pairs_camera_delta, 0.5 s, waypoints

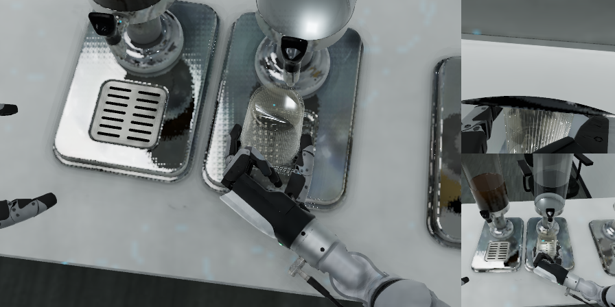R 57 -20 807, 22 -90 39, -97 -17 15, 82, tips 12 86 174, 11 189 178, -1 112 104, -22 117 102, -41 127 102. L -237 5 659, 70 -28 66, -34 -94 -3, 96, tips 13 82 167, 16 200 176, 17 111 102, 38 117 97, 57 126 94. Camera 809, 0 -35 -94

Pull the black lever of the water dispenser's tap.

R: position x=+15 y=-3 z=+2 rotation rx=+0.2 ry=+1.7 rz=+2.2 grip=-24 thumb thumb_x=+0 thumb_y=+0 thumb_z=+0 index index_x=+0 index_y=+0 index_z=+0 | L: position x=+0 y=+0 z=+0 index index_x=+0 index_y=+0 index_z=+0
